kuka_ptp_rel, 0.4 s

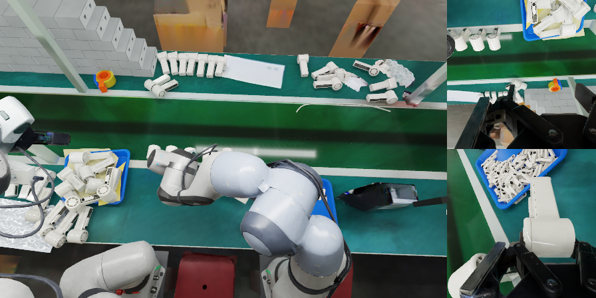R joints 37 22 17 -116 -30 96 20, 340 -22 124, -1 -72 -70, -77 45 -45, 58. L joints 22 -52 9 -135 -7 108 31, 325 454 519, 47 1 -88, 2 100 2, 85. Camera 11 -21 1114, 45 0 -89, 3 -100 2

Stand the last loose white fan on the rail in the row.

R: PTP_REL {A1 -0.10, A2 -4.31, A3 -3.42, A4 1.23, A5 0.01, A6 -1.85, A7 10.93}
R: GRIP(17.8)
L: GRIP(85.3)
